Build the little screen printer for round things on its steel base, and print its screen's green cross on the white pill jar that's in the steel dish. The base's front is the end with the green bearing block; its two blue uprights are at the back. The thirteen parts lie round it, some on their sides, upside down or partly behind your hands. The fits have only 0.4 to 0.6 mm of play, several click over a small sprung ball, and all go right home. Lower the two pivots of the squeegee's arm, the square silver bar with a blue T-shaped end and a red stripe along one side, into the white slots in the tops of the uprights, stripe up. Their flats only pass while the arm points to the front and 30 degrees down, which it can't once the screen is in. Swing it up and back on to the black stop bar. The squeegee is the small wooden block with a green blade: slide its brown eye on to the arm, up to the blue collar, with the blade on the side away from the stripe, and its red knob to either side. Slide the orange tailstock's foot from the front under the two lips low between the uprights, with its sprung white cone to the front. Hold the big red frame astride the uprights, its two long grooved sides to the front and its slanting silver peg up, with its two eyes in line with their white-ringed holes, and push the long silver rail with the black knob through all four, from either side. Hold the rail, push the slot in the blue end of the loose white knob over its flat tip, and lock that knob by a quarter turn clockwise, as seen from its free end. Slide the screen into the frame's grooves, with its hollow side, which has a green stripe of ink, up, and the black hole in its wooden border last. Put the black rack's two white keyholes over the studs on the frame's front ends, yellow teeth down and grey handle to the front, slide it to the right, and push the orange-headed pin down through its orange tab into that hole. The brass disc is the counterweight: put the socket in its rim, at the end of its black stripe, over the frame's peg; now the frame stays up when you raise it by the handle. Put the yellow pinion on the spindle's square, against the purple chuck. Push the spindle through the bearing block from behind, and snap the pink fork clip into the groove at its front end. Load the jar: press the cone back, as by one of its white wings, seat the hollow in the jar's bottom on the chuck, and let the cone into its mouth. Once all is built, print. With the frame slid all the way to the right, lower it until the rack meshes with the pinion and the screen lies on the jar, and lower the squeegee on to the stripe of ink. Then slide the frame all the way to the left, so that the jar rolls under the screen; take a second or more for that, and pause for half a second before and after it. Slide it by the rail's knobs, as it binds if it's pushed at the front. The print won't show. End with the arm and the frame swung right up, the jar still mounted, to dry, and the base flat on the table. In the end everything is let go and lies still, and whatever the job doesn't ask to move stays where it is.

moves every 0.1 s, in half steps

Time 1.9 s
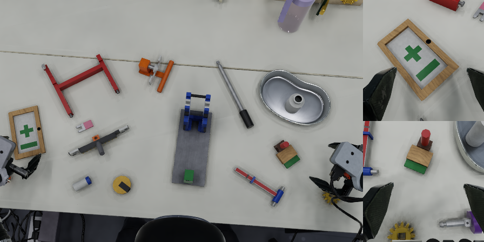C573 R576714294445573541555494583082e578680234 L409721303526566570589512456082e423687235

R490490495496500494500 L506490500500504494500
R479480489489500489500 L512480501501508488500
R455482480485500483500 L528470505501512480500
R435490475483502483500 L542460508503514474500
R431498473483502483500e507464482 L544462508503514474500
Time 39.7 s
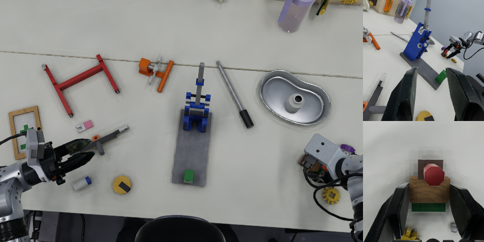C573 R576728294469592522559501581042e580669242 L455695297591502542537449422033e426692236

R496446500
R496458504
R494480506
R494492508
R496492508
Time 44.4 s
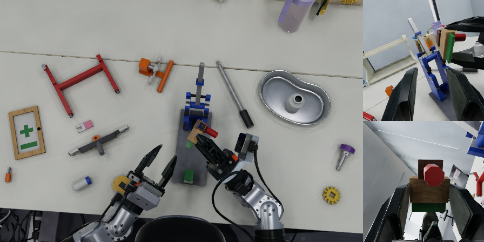C573 R506691303434461564481591536042e546710232 L494694295556480581580536453033e431697233

R481496487500494502490e478504495 L530504490526504491500
R483496487502494502490 L530504490525504489500
R488498491 L523504489520504491500
R492496492 L522500491518506491500
R494498496 L522498493519506489500
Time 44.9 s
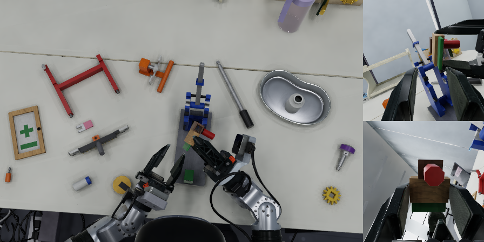C573 R504690302433460562480591536042e544711232 L498695296554464576583537458033e437703236

R496498498 L524496495521506487500
L524498495521506487500
Re486502499 L518498493514506491500
Re486502499 L513500489506506496500
L511498487
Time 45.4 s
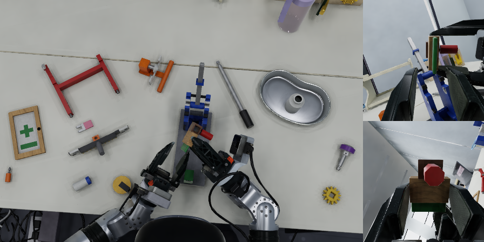C573 R503690301433459562478591536042e542711232 L500695297552454571585536461033e441705239

L511496487
L511496487
L511496489
L508496492
L504496494
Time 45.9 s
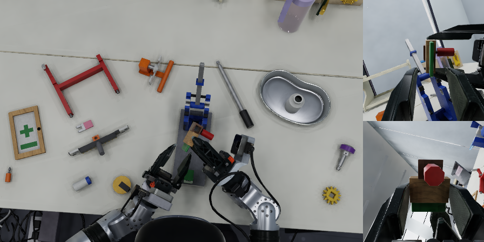C573 R504690302432460562479591536042e542711232 L501694296553453570584536460033e441705239

L502496496
hold
hold
hold
L506494510
L513486519
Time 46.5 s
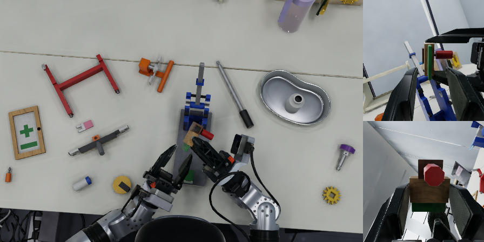C573 R504690302432460562479591536042e542711232 L502693296554452569584536459033e441706240

L517482529498498500500
L516482531
L509486528
L505488524
L503492518
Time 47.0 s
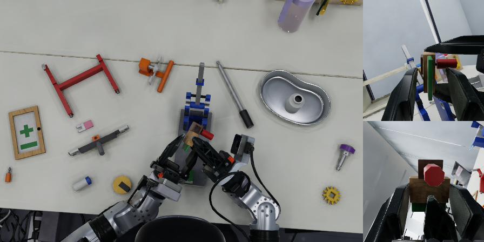C573 R504690302433460562479591536042e542711232 L506691300554453570584536459033e444706243

L503492514
L501494514
L501494512
L499494512
L499496510
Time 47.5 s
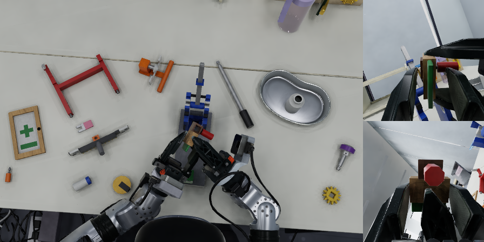C573 R504690302433460562479591536042e542711232 L506690301554453570584536459033e445707244

L496496508
L496498508500496498467
L496496508500496498467
L496498506500498498482
L500500504500500500489
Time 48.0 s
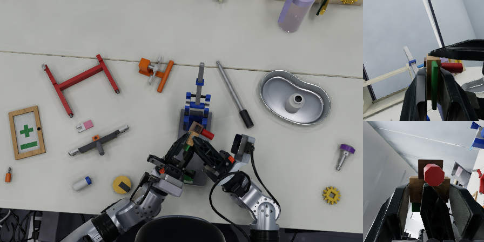C573 R504690302433460562479591536042e542711232 L506689302553452570585535461011e445707245

L500500504500500500489
L498500502500498500489
hold
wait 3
R500500498500500500514
R500500498500500500514
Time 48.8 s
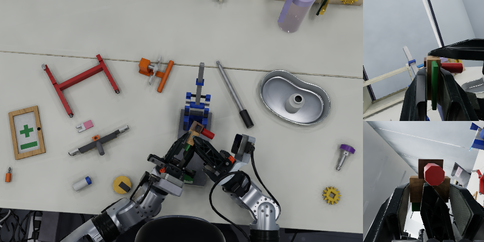C573 R504690302433460563480591536043e542711232 L506689302553452570585535460011e445707245

R500500498500500500512
R504500504 L502498496
R504500504 L502498496
hold
hold
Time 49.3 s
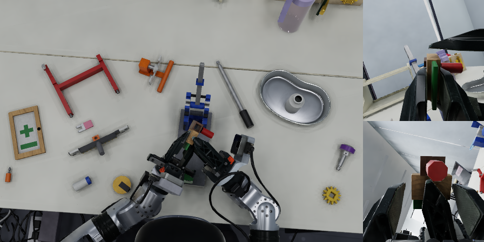C573 R504690302433460562479591536055e542711232 L506689302552453571585535461011e445707245

R506504496
R512506493
R519510485
R523510483
R523510483
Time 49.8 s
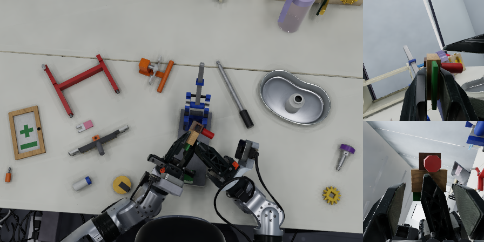C573 R507692299433460562479591536055e543711229 L506689302552453571585535461011e445707245

R515504489
R514504491
R514504491e496500492
R516506491e496500492
R516508491
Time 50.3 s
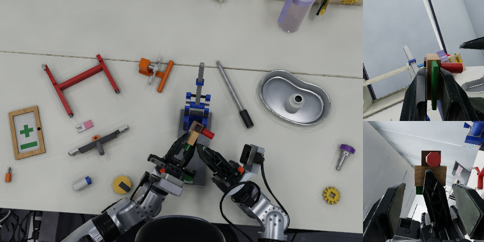C573 R509693297433459562478591536055e544710227 L506689302552453571585535461011e445707245

R513508489
R512508491
R508504496
R506502500
R504502500
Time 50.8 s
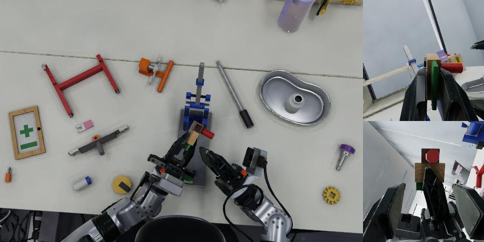C573 R511694296433459562478591536055e544710226 L506689302552453571585535461011e445707245

R504502500
R504502500
R504502500
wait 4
R520504499502502500500 L496480504500504500490
R538506498502502498500 L494460506502508498490
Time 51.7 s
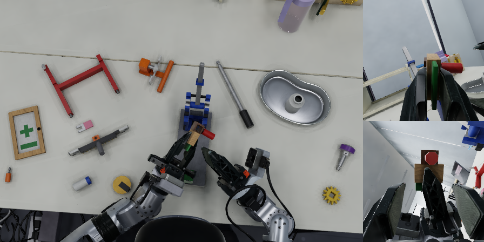C573 R513694295433459562479591537055e546710226 L506688302554452570584536459011e445706245

R559504511505506490500 L491436520500512494490
R569496525507510486500 L488426533496516490490
R572488532511512485500 L486426535494518490490
R574486536511512485500 L488436537484514491490
R576488540511512483500 L490442541476510491490
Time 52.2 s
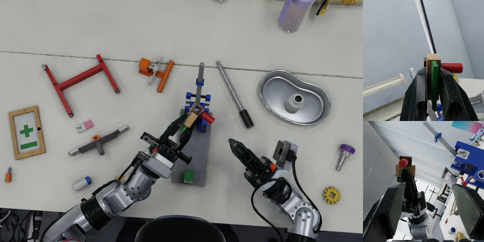C573 R527694300432464563493590544055e555707230 L505674308559453565580529448011e441702253

R572490542511514481500 L494448540474508493490
R574490542509514484500 L498458540472504495490
R576488544509514486500 L500464540470500498490
R576488544509512486500 L500468538470498500490
R549492528506508492500 L502470542464494502490
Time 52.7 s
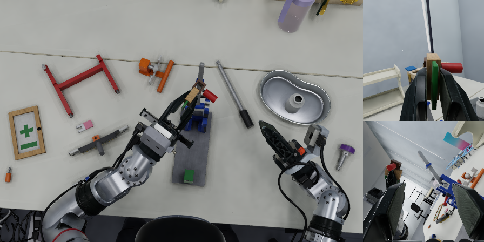C573 R541692309432468566507587549055e563701238 L506665316559466573580515442011e442697262

R527496513504506496500 L504472546460492502490
R508496506 L508476546458486504490
R506494506 L506484546456482506490
R506494506 L506492544458478506490
R506492504 L502500544458476508490
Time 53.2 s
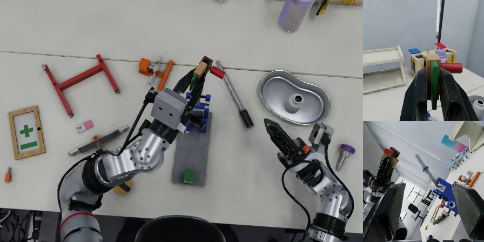C573 R543692310433468567508586550055e564701239 L509660324551490585586500449011e452689275

R504494504 L502504542462470508490
R504494502 L500506542466468508490
R504496502 L500514540474464507490
L496518538480462509490
L497514528488472509490
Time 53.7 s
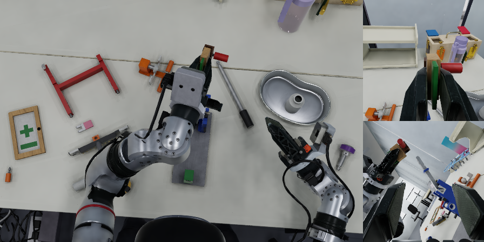C573 R544692310433467567508586550055e564700240 L511663331530512595595496470011e464684280

L495514516494478506490
L491510510498482504490e522506497
L494508506498486502490
L490510508498486504490
L486508509498484504490
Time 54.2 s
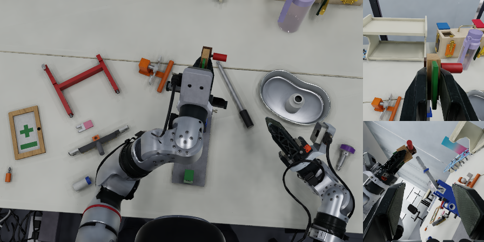C573 R544691310433467567509586550055e564700240 L511667333519516597598498481011e469685280

L490508506498486504490
L496508504500488502490
L496502504500492502490
L496496504
L498492504
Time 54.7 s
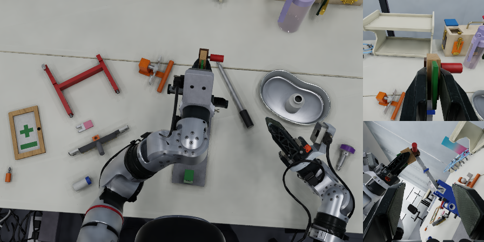C573 R544691310433467567509586550055e564700240 L510669333513518597599499487011e470685279

L498490502
L498490502
L500492502
L500494502
L498496502
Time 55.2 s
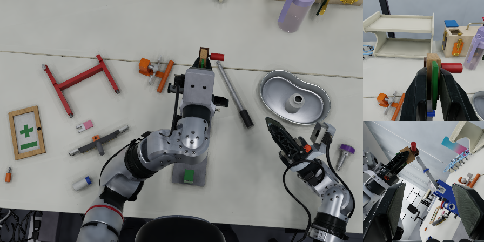C573 R544691310433467567509586550055e564700240 L510668333513518598599500487011e471685279

hold
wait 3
L498502496
L498502494
L498506492
L498510494
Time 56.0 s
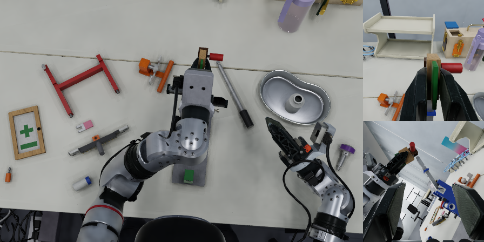C573 R544691310433467567509586550055e564700240 L510668333512517598599500488012e471685279

L500512496
L500512496
L502512496e507516490
L500510496e509518490
L496512496
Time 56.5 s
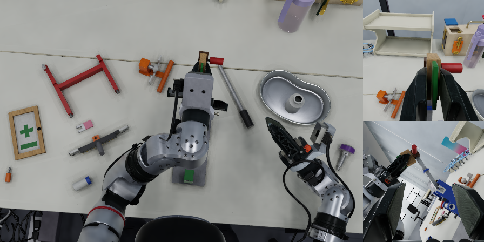C573 R544691310433467567509586550055e564700240 L510670332512518598599500487012e471687278

L496514496
L500512496
L502508496
L502506496
L502504496
L502506496e508508494
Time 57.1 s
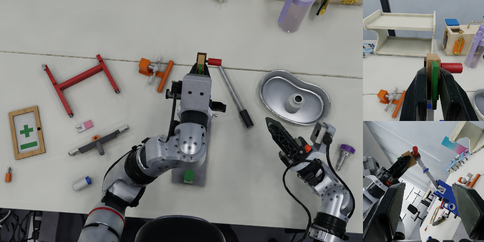C573 R544691310433467567509586550055e564700240 L509671332512517598599500488012e471689277

L502506498e508508494
L498504500
hold
hold
hold
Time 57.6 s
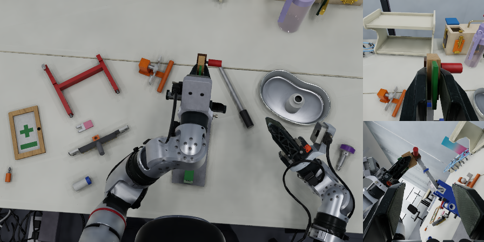C573 R544691310433467567509586550055e564700240 L509671331512517598599500488012e472689276

hold
hold
L500508496
L500516494498502500490
L502526492
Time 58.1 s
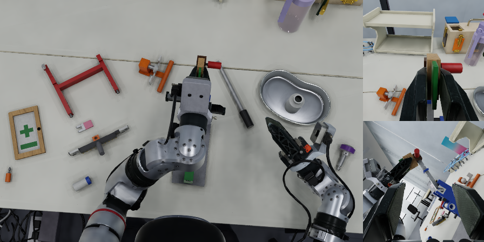C573 R544691310433467567509586550055e564700240 L509673331513518598599499487012e472691275

L503532490496502502490
L501534488
L499534488e503524480
L499532488e503524478
L497528490
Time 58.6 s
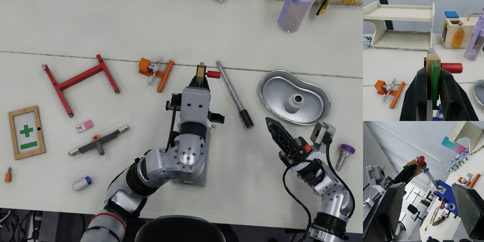C573 R544691310433467567509586550055e564700240 L509678328513518597599499487012e471695272

L498522494
L500522494
L502522494
L502526494496500504490
L502522496494500504490
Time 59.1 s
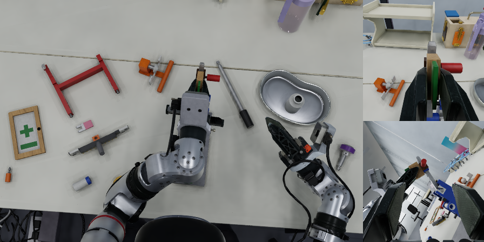C573 R544691310433467567509586550055e564700240 L509680327513517598599498487012e471697270

L502522496494502504490
L502522498494502504490
L502520498494502504490e505508490
L502522498494502506490e507508490
L498516498494500504490
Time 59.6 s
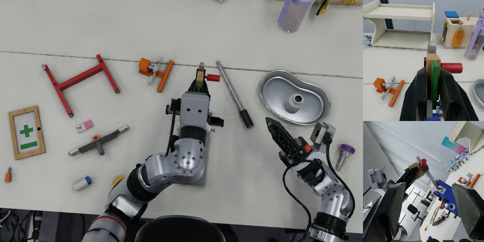C573 R544691310433467567509586550055e564700240 L509680327513517598599498487012e472698270

L500508498498500504490
L500506500
L500500500500500502490
hold
hold
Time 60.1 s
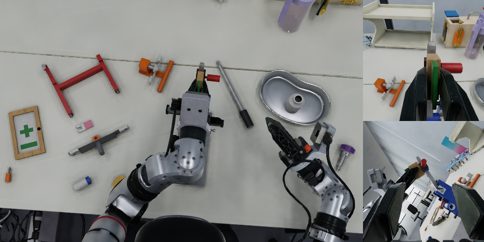C573 R544691310433467567509586550055e564700240 L509680327513517598599499487012e472698270

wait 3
L500502498500500500514
L500502498500500500512
L500498496500500498509
L504488492
L503488490
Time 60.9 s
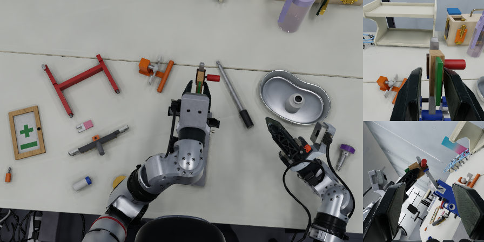C573 R544691310433467567509586550055e564700240 L508681327511518598599501488023e472698269

L503488488
L500486466
L497484442
L477496437498508498500e524526459
L455510444494510500500e510530455
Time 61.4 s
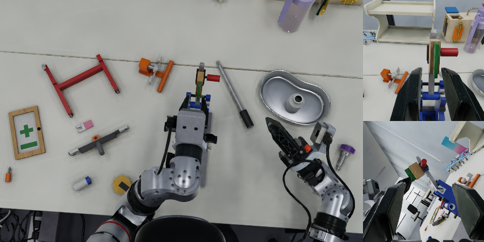C573 R544691310433467567509586550055e564700240 L505680318513520597599499487023e475701265

Re500500500 L460508468496506502500e497518476
Re500500500 L487496485502506502500e488504499
L489504483500508500500
L471526487492512500500
L458546492486518503500
